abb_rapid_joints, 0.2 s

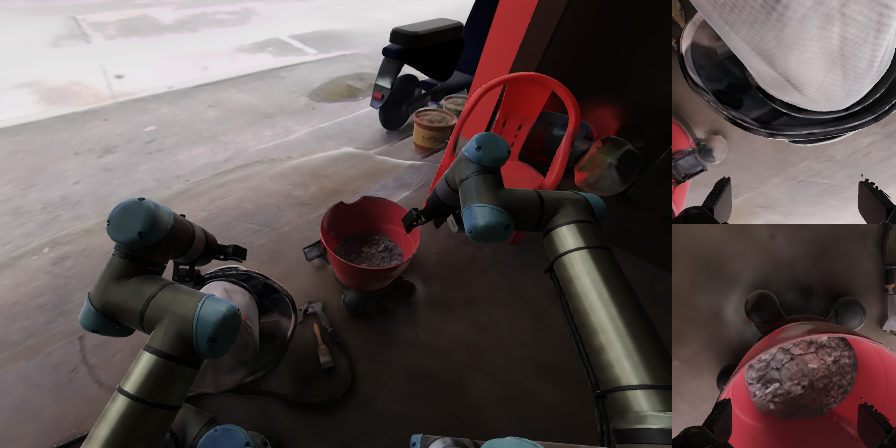R joints 87 -98 91 -98 -81 -20, 499 -144 411, 26 15 -95, -35 94 6, 88. L joints 73 -128 113 -103 -83 -15, 366 364 418, 47 0 -88, -1 100 -1, 88. Camera -56 71 989, 69 2 -72, 4 -100 1
T_ROB_R: MoveAbsJ [87.4,-98.3,91.1,-98.0,-80.9,-20.4], vmax, fine, tool0;
T_ROB_R: g_MoveTo 87.6;
T_ROB_L: MoveAbsJ [72.8,-127.7,113.0,-103.1,-82.8,-15.4], vmax, fine, tool0;
T_ROB_L: g_MoveTo 87.6;

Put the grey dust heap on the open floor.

T_ROB_R: MoveAbsJ [95.9,-89.8,84.2,-100.0,-84.7,-15.4], vmax, fine, tool0;
